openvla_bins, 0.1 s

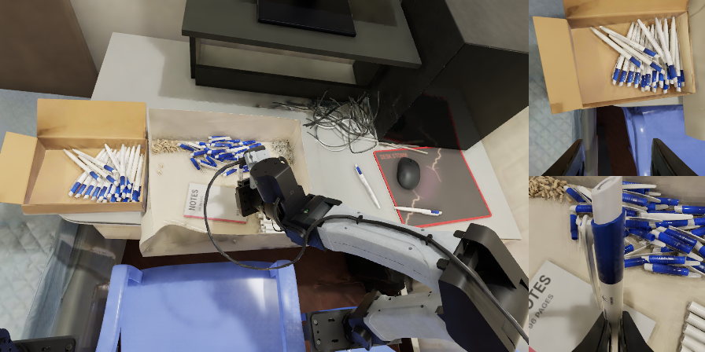R -50 18 708, -52 -26 81, 85 -29 45, 9. L -423 -54 449, -5 10 99, 100 2 5, 42. Camera 715, 18 -47 -87

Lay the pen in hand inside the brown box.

124 125 124 143 132 111 0 141 126 135 122 138 127 108
